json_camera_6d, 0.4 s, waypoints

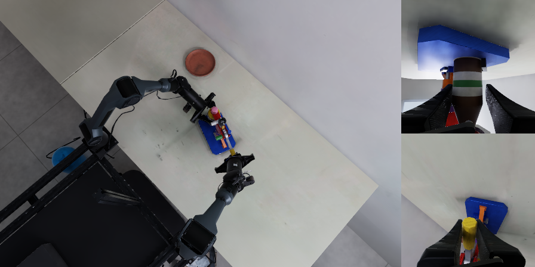R 142 98 1243, 11 -33 94, -90 37 24, 19. L 57 -71 1345, 69 62 37, 59 -78 22, 50. Camera 1337, 0 -27 -96
{"right": {"position": [0.142, 0.098, 1.243], "rotation": [0.424, 0.870, 0.252, -0.898, 0.370, 0.236], "gripper": 0.019}, "left": {"position": [0.057, -0.071, 1.345], "rotation": [-0.428, -0.069, 0.901, 0.585, -0.781, 0.218], "gripper": 0.050}}

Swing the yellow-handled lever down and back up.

{"right": {"position": [0.137, 0.100, 1.271], "rotation": [0.356, 0.900, 0.251, -0.931, 0.321, 0.172], "gripper": 0.014}, "left": {"position": [0.058, -0.071, 1.344], "rotation": [-0.423, -0.068, 0.904, 0.590, -0.778, 0.218], "gripper": 0.050}}
